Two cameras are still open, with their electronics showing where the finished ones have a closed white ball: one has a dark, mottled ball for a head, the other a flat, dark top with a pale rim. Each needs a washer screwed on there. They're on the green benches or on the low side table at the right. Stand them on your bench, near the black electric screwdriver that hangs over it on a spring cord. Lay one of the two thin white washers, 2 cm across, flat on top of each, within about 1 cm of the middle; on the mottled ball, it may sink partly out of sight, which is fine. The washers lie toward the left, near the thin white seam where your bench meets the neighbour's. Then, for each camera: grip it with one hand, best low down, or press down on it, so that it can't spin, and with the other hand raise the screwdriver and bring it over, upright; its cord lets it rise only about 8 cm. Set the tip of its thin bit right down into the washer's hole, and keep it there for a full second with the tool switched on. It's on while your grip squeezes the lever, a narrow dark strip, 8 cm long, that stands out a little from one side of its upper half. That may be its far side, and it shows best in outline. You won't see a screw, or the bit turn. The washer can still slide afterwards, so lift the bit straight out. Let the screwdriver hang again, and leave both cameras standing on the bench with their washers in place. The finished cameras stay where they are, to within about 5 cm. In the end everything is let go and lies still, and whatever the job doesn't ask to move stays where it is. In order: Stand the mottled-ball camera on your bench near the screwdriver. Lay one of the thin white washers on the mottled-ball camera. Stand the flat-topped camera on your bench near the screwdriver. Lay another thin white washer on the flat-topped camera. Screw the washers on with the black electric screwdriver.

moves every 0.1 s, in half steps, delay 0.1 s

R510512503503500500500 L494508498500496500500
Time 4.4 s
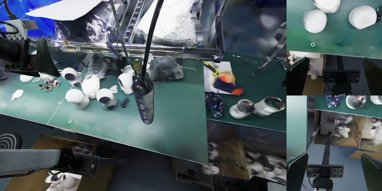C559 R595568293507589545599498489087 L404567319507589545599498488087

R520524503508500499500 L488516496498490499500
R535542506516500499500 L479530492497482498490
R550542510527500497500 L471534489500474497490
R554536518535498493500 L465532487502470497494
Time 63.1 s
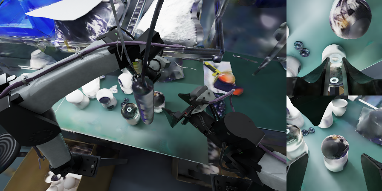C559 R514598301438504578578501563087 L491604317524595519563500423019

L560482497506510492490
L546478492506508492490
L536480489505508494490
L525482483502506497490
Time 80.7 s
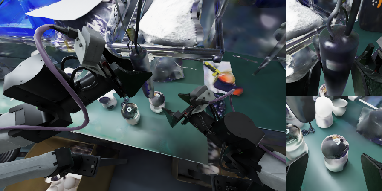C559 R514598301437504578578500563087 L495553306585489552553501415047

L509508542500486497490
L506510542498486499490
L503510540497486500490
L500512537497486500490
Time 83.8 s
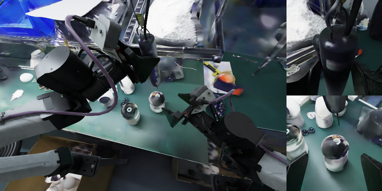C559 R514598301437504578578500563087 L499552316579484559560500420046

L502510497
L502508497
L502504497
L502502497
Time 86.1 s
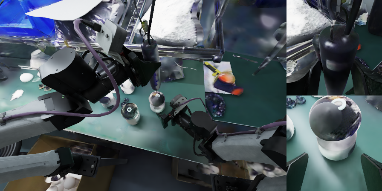C559 R509630308439521576578500562087 L500556314581488558558500419046

R461498556511502508500 L498502503
R467500548510502507500 L498500503
R472504541506502505500
R481502529505500504500
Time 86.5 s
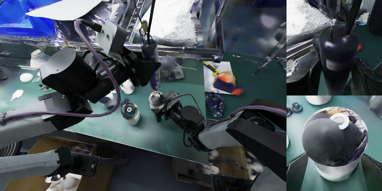C559 R503632316438517577578500562087 L500556315580489559559500419046

R489500522
R496500512
R498500509
R502500507 L505528506494500508490
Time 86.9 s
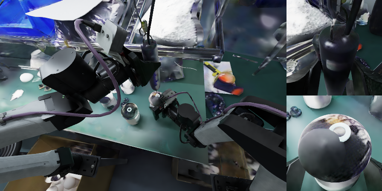C559 R500632318438516577578500563087 L500556315580489559559500420046

R501498508 L511556513489500514490
R502498507 L509556512489500514490
R501498506 L510552507489500514490
R501498506 L508542503492502511490
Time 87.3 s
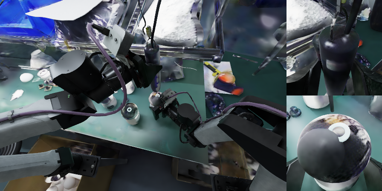C559 R501633319439516577578500562087 L501562316580495559559500420046

R499496504503502502494 L506534505493502510490
R500496503502500501494 L508534506494502508490
R499496502502500501492 L509532504494502508490
R500498500 L508532503494502508490
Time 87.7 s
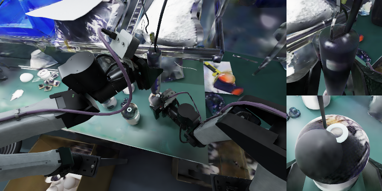C559 R501632319439515577578500562081 L502565317580498559559500420046

R500498500500500500486 L506526502495502506490
R498498499500500500488 L508530503494502508490
R498498499500500500489 L508532503494502508490
R498498499500500500489 L508532503494502508490
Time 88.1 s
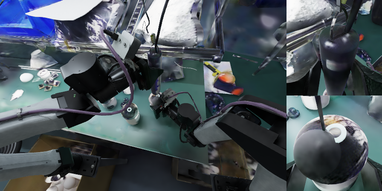C559 R501632320439515578579500562079 L502565317580498559559500420046

L508532503494502508490
L508532503494502508490
L508532503494502508490
L506532502494502508490
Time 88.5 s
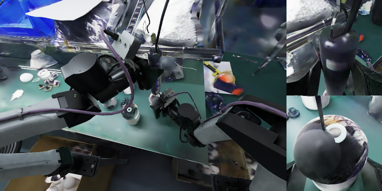C559 R501632320439515578579500562079 L503565317580498559559500420046

L506532502493502510490
L506532502493502510490
L506532502493502510490
L506532502493502510490
L506522502495502506490
L506512502498502503490
L504506501
L506500499500502500490
L506494499
L506488499502502497490
L504482501
L504480501504502495490
L503482500
L503482500
L503482500
L503482500
L503482500
L504482498
L504482498
L504482498
L503482500
L504482498
L504484498
L504484498
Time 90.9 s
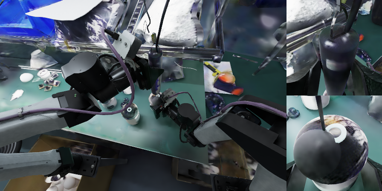C559 R501632320439515578579500562079 L503565317580498559559500420046

L501484498
L502484497
L501486498
L501486498
L500488500
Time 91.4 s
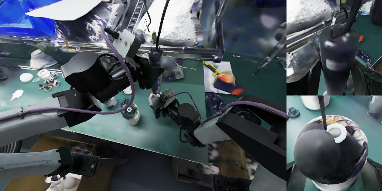C559 R501632320439515578579500562079 L503565317580498559559500419046

L501490498
L501490498
L500492500
L500492500
L500492500
L498494499
L498496499
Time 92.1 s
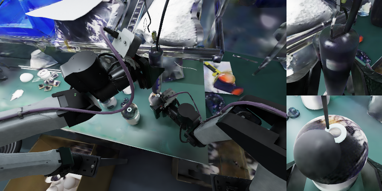C559 R501632319439515578579500562079 L503564317581497559559500419046

L497496500
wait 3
L500494500
L500488500501500498490
L500488500
L500490500
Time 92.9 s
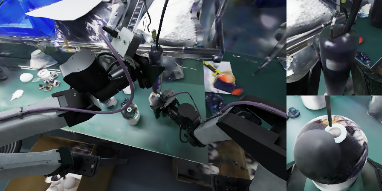C559 R501632319439515578579500562079 L503563317581496559559500419046

L500494500
L500494500
L500496500
hold
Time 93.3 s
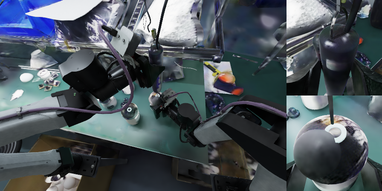C559 R501632319439515578579500562079 L503562317581495559559500419046

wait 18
L500508500498500503490
L500516500496500505490
L500516500496500505490
L500516500496500505490
L500516500496500505490
L500516500496500505490
L500514500496500505490
L500514500496500505490
L500516500496500505490
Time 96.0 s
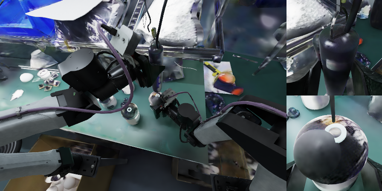C559 R501632319439515578579500562079 L504562317581495559559500419046

L500514500
L502514501
L502514501
L502514501
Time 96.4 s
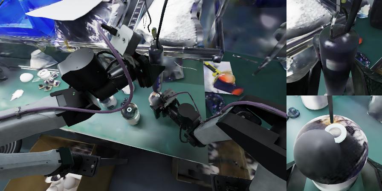C559 R501632319439515578579500562079 L504562317581495558558500419046

L502512501
L502510501
L502510501
L502510501
L502510501
L500540503493498510490
L501572506487498518490
L501576506487498518490
L501576506487498518490
L502572504488498516490
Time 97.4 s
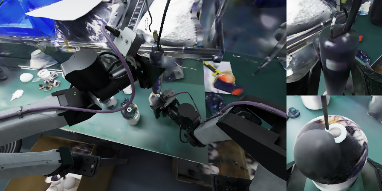C559 R501632319439515578579500562079 L504564317581499558558500419046

L502568504489498514490
L502574504488498516490
L502578507487498518490
L504584508487498518490
L502584507486498519490
L504586505486498519490
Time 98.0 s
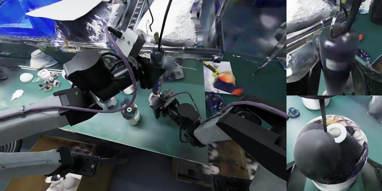C559 R501632319439515578579500562079 L504565317581499558558500419046

L500590503485498521490
L500592503483498523490
L499592504483498523490
L499592504483498523490
L504554505491498513490
L508516503499500502490
L506516505
L505518506
L505518506
L506520505
L506520505
L506520505
L506520505
L505520504
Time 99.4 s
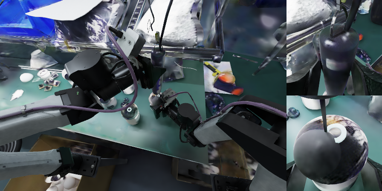C559 R501632319439515578579500562079 L505565318581499558558500419046

L505520504
L505520504
L505520504
L503520502
L503518502
L502518504
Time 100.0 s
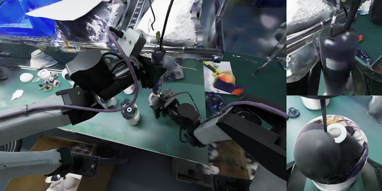C559 R501632319439515578579500562079 L505565318581498558558500419046

L502518504
L502518504
L502518501
L502518501
L503518502
L503518502
L502518501
L502518501
L500518503
L501506498
L501494496500500500490
L501490496
L496486499
L498480499502500497490
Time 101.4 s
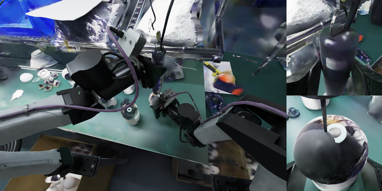C559 R501632319439515578579500562079 L505565318581498558558500419046

L498472499
L498468499504500495490
L500466500505500494490
L500468500505500494490
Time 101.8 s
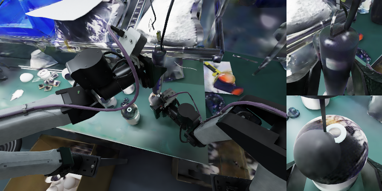C559 R501632319439515578579500562079 L505565318581500558558500419046

L500466500506500492490
L500466500506500492490
L500466500506500492490
L500466500506500492490
L500466500506500492490
L498468499506500492490
L498468499506500492490
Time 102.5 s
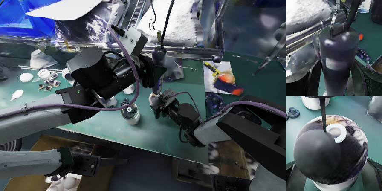C559 R501632319439515578579500562079 L505565318581500558558500419046

L498468499506500492490
L498470499505500494490
L498474499505500494490
L498478499504500495490
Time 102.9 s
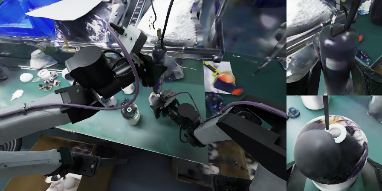C559 R501632319439515578579500562079 L506563318581498558558500419046

L497484498
L497486498
L497486498
L497486498
L498488499
L498490499
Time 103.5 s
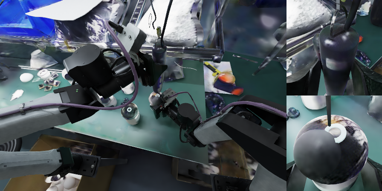C559 R501632319439515578579500562079 L506563318581498558558500419046

L500492500
L500494500
hold
hold
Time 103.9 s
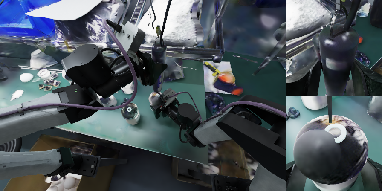C559 R501632319439515578579500562079 L505562318581497558558500419046

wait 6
L501498498
L502494497501500498490
L506500499
L506508502500500500490
L508514503498500503490
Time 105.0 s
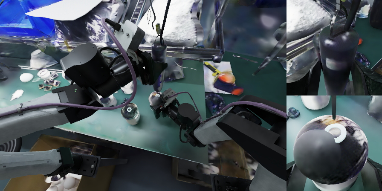C559 R501632319439515578579500562079 L506561318581496558558500419046

L509524504
L511530506495500506490
L512536507495500506490
L514542508494500508490
L516548509493500510490
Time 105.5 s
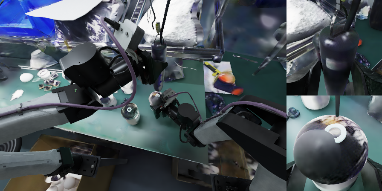C559 R501632319439515578579500562079 L506560318581495558558500419046

L514548508493500510490
L512548507493500510490
L512548507493500510490
L512548507493500510490
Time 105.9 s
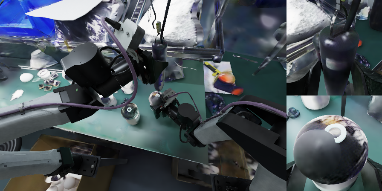C559 R501632319439515578579500562079 L506560319581494558558500419046

L511548506492500511490
L511548506492500511490
L509548504492500511490
L505548504492500511490
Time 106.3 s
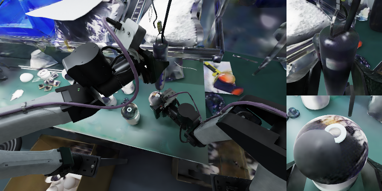C559 R501632319439515578579500562079 L507560319581493558558500419046

L503546502492500511490
L499542502492500511490
L497536500493500510490
L498530499494500508490
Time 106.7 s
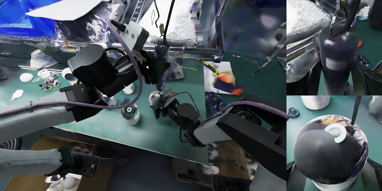C559 R501632319439515578579500562079 L508562319581494558558500419046

L496528499494500508490
L497526498494500508490
L498524499495500506490
L498518499
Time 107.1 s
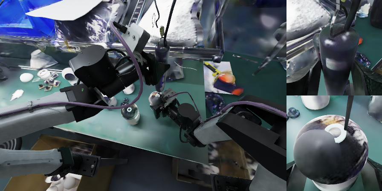C559 R501632319439515578579500562079 L508564319581497558558500419046

L498510499
L500502500
hold
L499502502
L498504503499498502490
L499504502
hold
L499504502
L498504503
L498504503
L499504502
L499504502
L499504502
L498504503
L498504503
L497494500500498500490
L497486500502500497490
L496482499
L494478498
L492470494504500495490
L490462493505500494490
R500500500500500500514 L486452489506500492490
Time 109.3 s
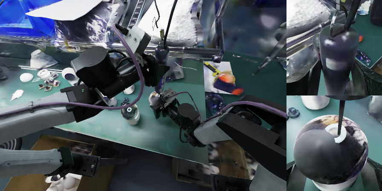C559 R501632319439515578579500562079 L508565319581499558558500419046

L482442487508500489490
R500500500500500500508 L481434486509500487490
L481428486511500486490
L482426487512500484490
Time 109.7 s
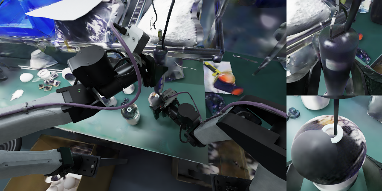C559 R501632320439515578579500562087 L506565318581501558558500419046

L483424490513500482490
R505498494 L486424492514500481490
R511494486 L489426492514500481490
R527484467 L492428491514500481490
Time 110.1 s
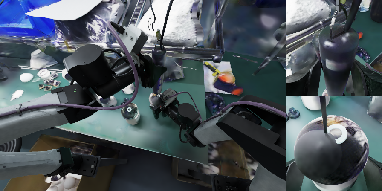C559 R501632320439515578579500562087 L505564317581502558558500419046

R541482448 L490428493514500481490
R546472437 L489428494514500481490
R543466438500498500500 L491428496514500481490
R535456442 L492428494514500481490
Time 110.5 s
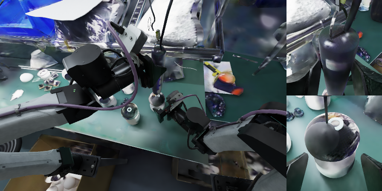C559 R506626313439513578579500562087 L505564317581502558558500419046

R527458440497496498500 L495430496514500481490
R517484453492496494500 L497436498514500481490
R507496453487494491500 L500444500513500482490
R503506452483492485500 L502454501511500486490
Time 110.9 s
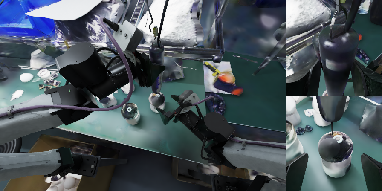C559 R509609307437501578578500563087 L504561317581499558558500419046

R503512452482492484500 L502462501508500489490
R491504451485490487500 L502470501507500490490
R477514451483486485500 L502476501505500494490
R477532461482488484500 L500482500504500495490
